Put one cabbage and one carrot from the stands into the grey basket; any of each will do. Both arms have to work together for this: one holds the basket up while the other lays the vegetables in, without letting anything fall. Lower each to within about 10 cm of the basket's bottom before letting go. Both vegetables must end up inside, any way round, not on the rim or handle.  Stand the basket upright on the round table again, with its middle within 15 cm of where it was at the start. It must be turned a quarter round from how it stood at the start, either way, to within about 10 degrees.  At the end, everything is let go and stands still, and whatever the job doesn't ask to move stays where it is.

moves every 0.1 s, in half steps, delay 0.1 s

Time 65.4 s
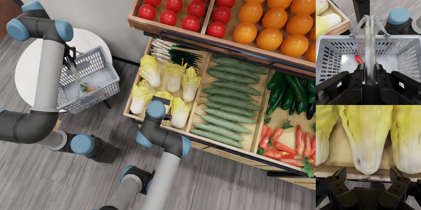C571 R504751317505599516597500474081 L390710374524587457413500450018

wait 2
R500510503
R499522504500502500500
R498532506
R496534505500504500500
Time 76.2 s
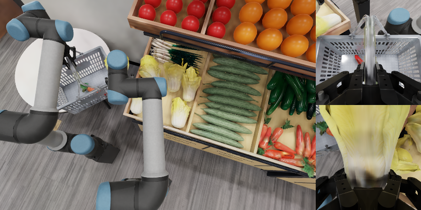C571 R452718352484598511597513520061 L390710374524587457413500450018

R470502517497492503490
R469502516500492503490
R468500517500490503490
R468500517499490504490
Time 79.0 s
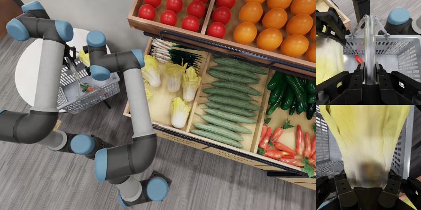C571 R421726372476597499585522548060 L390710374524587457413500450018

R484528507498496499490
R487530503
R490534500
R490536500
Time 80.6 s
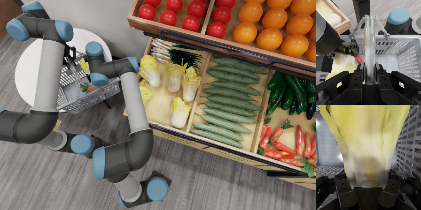C571 R416747373481598496585519549060 L390710374524587457413500450018

R493536496
R494536498497500495490
R495538496
R495538496498500496490
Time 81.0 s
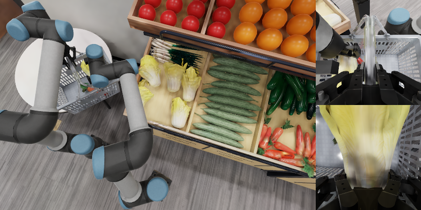C571 R415753372483598495585517549060 L390710374524587457413500450018

R495526496
R495526496498500496490
R497528497
R497534497
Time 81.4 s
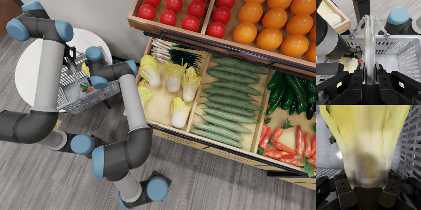C571 R415758372485599494586516549060 L390710374524587457413500450018

R497530497498500499490
R497528497
R497526497497500497490
R497526497
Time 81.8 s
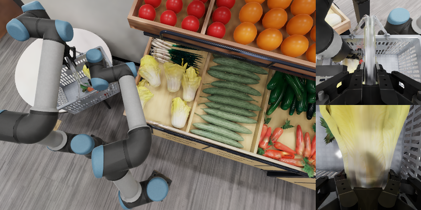C571 R415762372485599494586516549060 L390710374524587457413500450018

R497518497
R498516499
R498516499
R498520499
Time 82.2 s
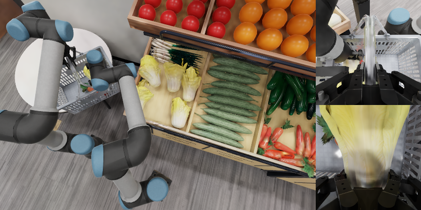C571 R414764372486599493586516549060 L390710374524587457413500450018

R498518499
R498516499
R497514497
R497514497
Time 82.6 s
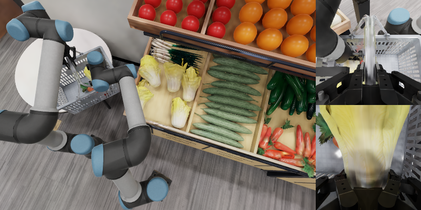C571 R414766371486599493586516549060 L390710374524587457413500450018

R498514499
R498514499
R498512499498500499490
R498512499
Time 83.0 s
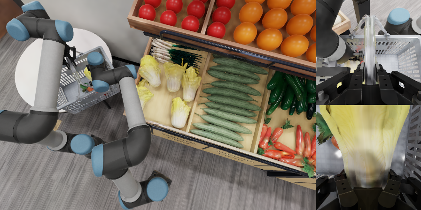C571 R414768371486599493586516549060 L390710374524587457413500450018

R498510499
R498510499
R498510499
R498512499
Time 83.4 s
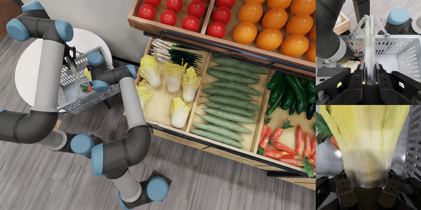C571 R414769371486599493586516549060 L390710374524587457413500450018

R498510499
R498510499
R500510497
R500512497
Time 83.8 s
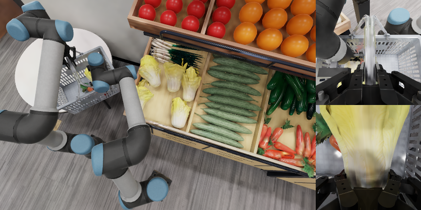C571 R414770372486599493586516549060 L390710374524587457413500450018

R498512496
R498508499
R498506499
hold
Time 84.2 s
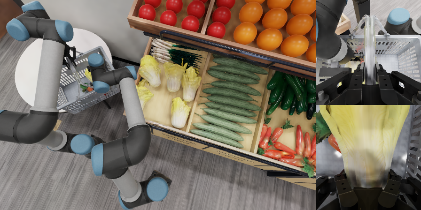C571 R414771371486599493586516549060 L390710374524587457413500450018

hold
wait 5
R500500500498500499524
R500500500498500499524
R500500500498500499524
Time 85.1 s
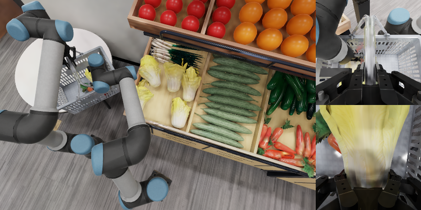C571 R414771371487599492586515549066 L390710374524587457413500450018

R500500500500500500518
R500498500500500500506
hold
hold
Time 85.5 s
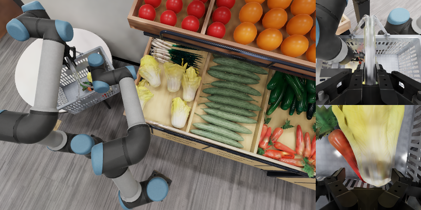C571 R414771371487599492586515549085 L390710374524587457413500450018

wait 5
R500488500
R500476500
R500466500
R500464500502500501500
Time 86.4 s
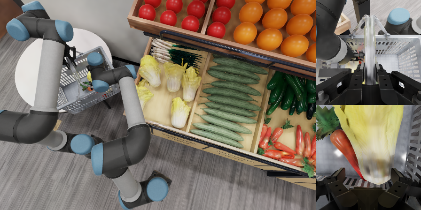C571 R414768371487599492586516549085 L390710374524587457413500450018

R500462500
R502462501503500503500
R502468501
R502470501
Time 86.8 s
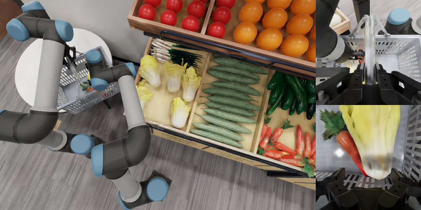C571 R414763371486599493586516549085 L390710374524587457413500450018

R502468501
R504462501503500503500
R504460501
R504460501
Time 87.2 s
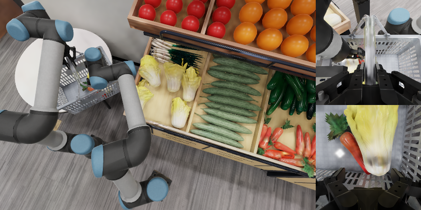C571 R414758371485599494586516549085 L390710374524587457413500450018

R502462501
R503468500
R504468501503500503500
R506466502
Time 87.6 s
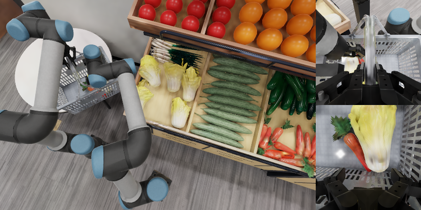C571 R414752371485599494586516549085 L390710374524587457413500450018

R506462502
R506462502503500503500
R507462501
R509462502
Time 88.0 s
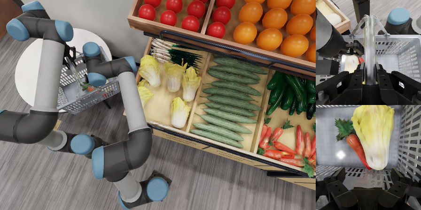C571 R415746372483598495585517549085 L390710374524587457413500450018

R506462502503500503500
R506472502
R507472501
R509470502500500503500
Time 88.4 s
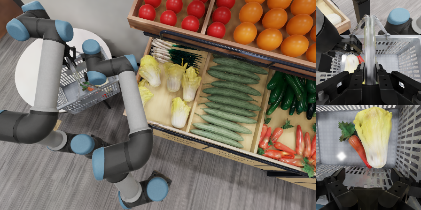C571 R416742372482598496585517549085 L390710374524587457413500450018

R510462500
R510462500502500504500
R510462500
R510464500503500503500
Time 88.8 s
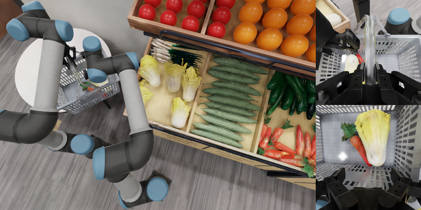C571 R417736372481598497585519549085 L390710374524587457413500450018

R510462500
R507474501503500503500
R511474499503502503500
R518478494
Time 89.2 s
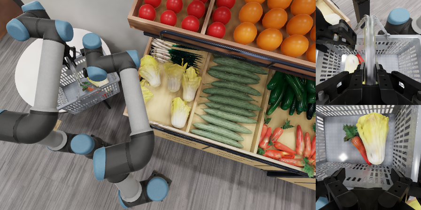C571 R418731372479598498585519549085 L390710374524587457413500450018

R523472491502506501500
R523472491
R520472491502506501500
R522472489
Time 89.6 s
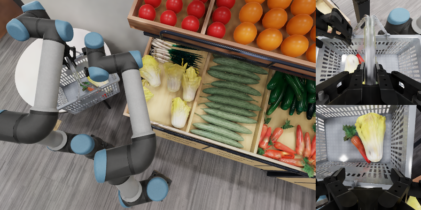C571 R422726371479598499586519547085 L390710374524587457413500450018

R516480493
R520484491501504498500
R523488488501508498500
R530486483501510498500
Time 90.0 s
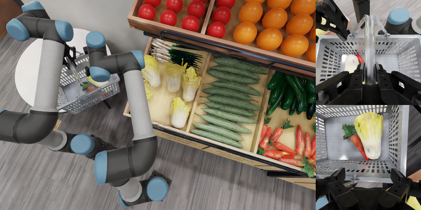C571 R425724369479598500588518545085 L390710374524587457413500450018

R530486483501508498500
R530486486501508498500
R531486484503508497500
R531488484501508498500
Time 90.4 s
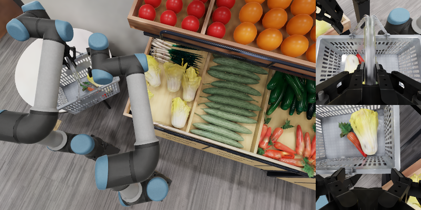C571 R430721366480598502590517540085 L390710374524587457413500450018

R523490488
R522492489501506498500 L491504505500504500490
R523492488501506498500 L483510512500506500490
R528490484503508497500 L473514517500508500490
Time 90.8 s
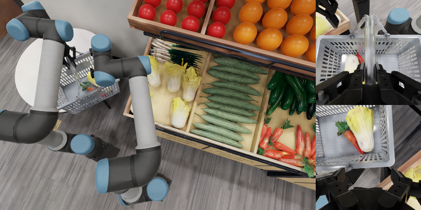C571 R434720364482598503592516537085 L389711375524587456412500452018

R528490484501508498500 L473514517500506500490
R528490484501508498500 L473514517500508500490
R528492484501508498500 L473514517500508500490
R530492483503508497500 L473514517500508500490
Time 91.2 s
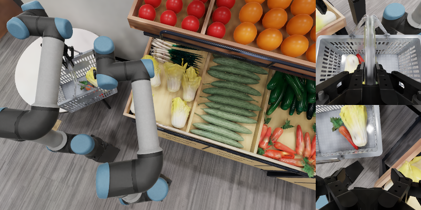C571 R439718362483598504593515533085 L384714378521587455410500456018

R528492482501508496500 L472514518500506500490
R530490483500508497500 L473514517500506500490
R528490484501508498500 L472514518500506500490
R528490484501508498500 L472514518501508498490
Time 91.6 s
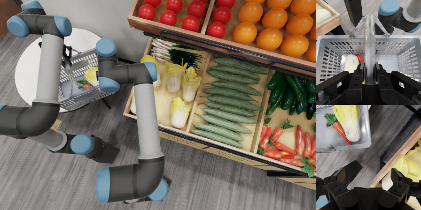C571 R444717359485599505595513529085 L380716380520586454408500460018

R528492484501508498500 L473514520501508498490
R528492484500508497500 L473514520500508500490
R530492483501508498500 L472514518500506500490
R528490482503508497500 L472516518502508501490
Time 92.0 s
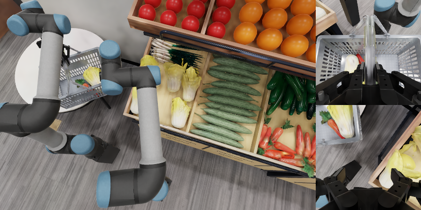C571 R448716356486599507596512524085 L375719384518586453407500464018

R530492483503508497500 L473516517502508501490
R519494490 L475514518500508500490
R511498496 L472514518500506500490
L472514518500506500490
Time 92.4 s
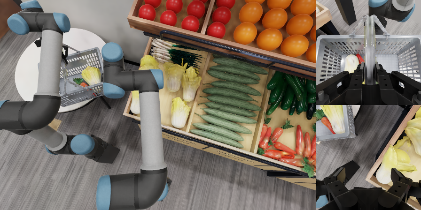C571 R452715354488599508597510521085 L370721386516586452405500469018

L470516517500508500490
L472516518500508500490
L472514518500508500490
L473514517502506501490
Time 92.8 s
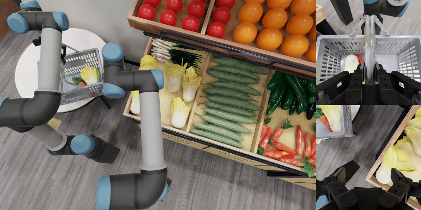C571 R452715354488599508597510521085 L366724389513586451404500473018

L473514517500506500490
L473516517500506500490
L472516518500508500490
L470516517500508500490
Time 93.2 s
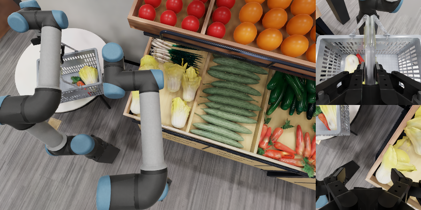C571 R452715354488599508597510521085 L361727392511586451403500477018

L472514518500508500490
L472514518500508500490
L472514518502508501490
L472516518502508501490
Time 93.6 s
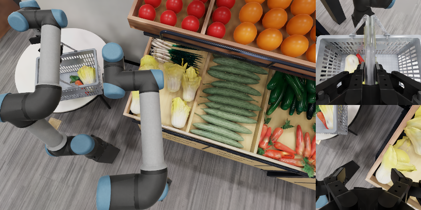C571 R452715354488599508597510521085 L356729395509586450402500482018

L472516518500506500490
L472516518500506500490
L472514518500506500490
L473514517500508500490
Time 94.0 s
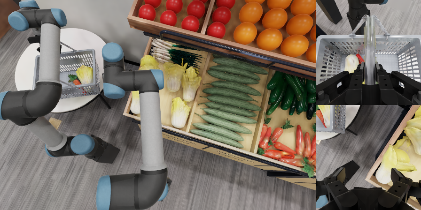C571 R452715354488599508597510521085 L352732398507586450401500486018

L473514517500508500490
L470516517500508500490
L472516518502506501490
L472516518502506501490
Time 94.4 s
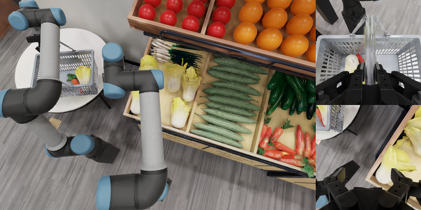C571 R452715354488599508597510521085 L347735400505586450400500491018

L476514517502506501490
L473516517500506500490
L473516517500506500490
L472518518
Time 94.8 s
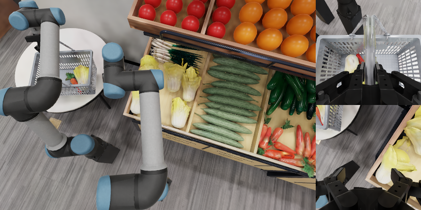C571 R452715354488599508597510521085 L343737403503586450400500495018

L473518517500506500490
L473518517
L473518517500506500490
L473516517502506501490
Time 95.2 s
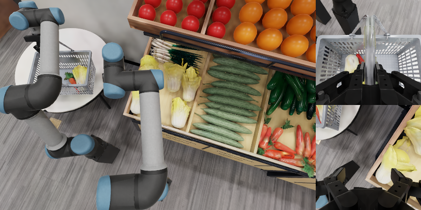C571 R452715354488599508597510521085 L339741406501586449400500498018

L476518517
L476518517500504500490
L476520517
L474520515500504500490
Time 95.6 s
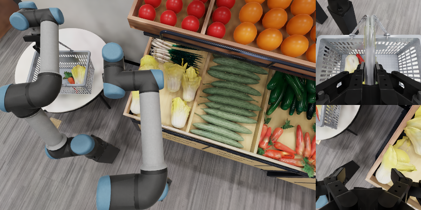C571 R452715354488599508597510521085 L335744408500586449400500501018

L477518515
L479516513
L481516513500502500490
L486510507
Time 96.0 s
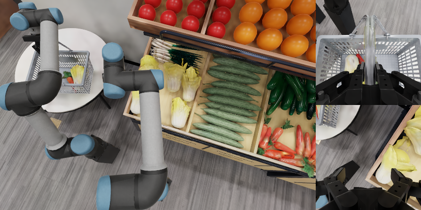C571 R452715354488599508597510521085 L331747411499586450400500502018

L488510508
L489510507
L487512510
L486510507500502500490
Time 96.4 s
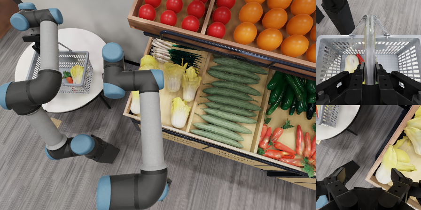C571 R452715354488599508597510521085 L330748412499586450400500503018

L486510507
L489508507
L491508508
L489506507
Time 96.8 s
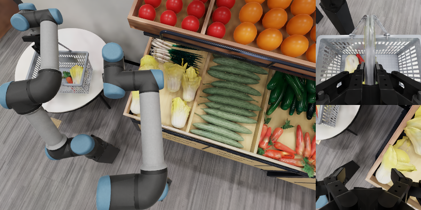C571 R452715354488599508597510521085 L329750413499586449400500504018

L491508505
L491506505502502501490
L493506505
L492506504
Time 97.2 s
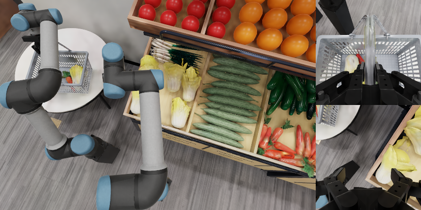C571 R452715354488599508597510521085 L327751414498587450400500504018

L495504503
L493506502
L495506503
L493506502
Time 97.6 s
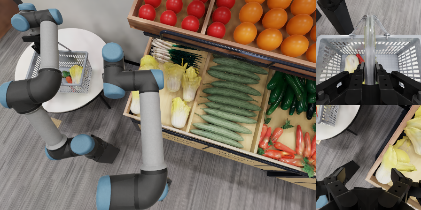C571 R452715354488599508597510521085 L327751414498587450400500504018

L495506503
L492504504
L493504505
L492504504
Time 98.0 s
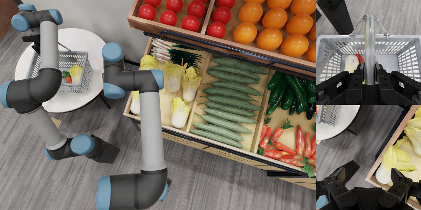C571 R452715354488599508597510521085 L326752414498587450400500504018

L495506503
L495504503
L495504503
L496502502
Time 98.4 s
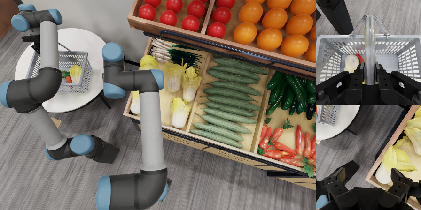C571 R452715354488599508597510521085 L325753415498587450400500504018

L496502502
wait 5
L500504500
L500508500
L500510500
L501510498
L500510497
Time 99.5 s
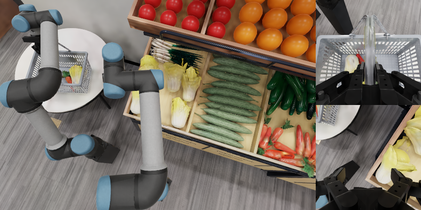C571 R452715354488599508597510521085 L325754415498587450400500504018

L500510497
L500506497
L501506498
L501506498
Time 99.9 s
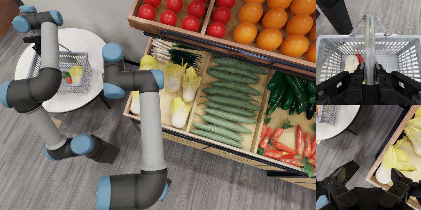C571 R452715354488599508597510521085 L325755415498587450400500504018

L501506498
L501508498
L503508497
L503508497
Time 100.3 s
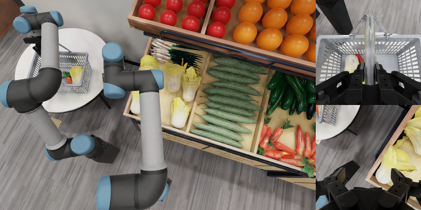C571 R452715354488599508597510521085 L325756415498587450400500504018

L503508497
L501504498
L501504498
L501506498
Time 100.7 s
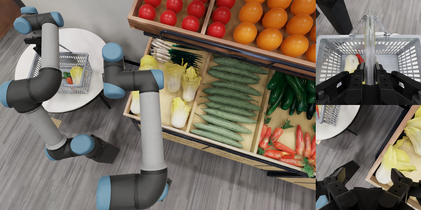C571 R452715354488599508597510521085 L325757415498587450400500504018

L501506498
L501504498
L503502497
L503502497
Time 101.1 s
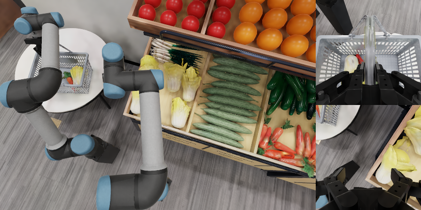C571 R452715354488599508597510521085 L325758415498587450400500504018

hold
hold
hold
L500500500500502500529
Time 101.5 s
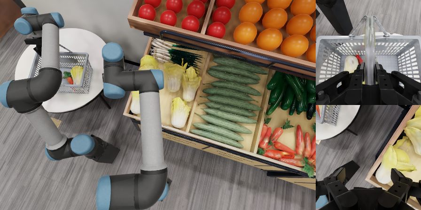C571 R452715354488599508597510521085 L325758415498587450400500504018

L500500500500502500529
L500500500500502500529
L502500501500500500521
L502498501500500500508
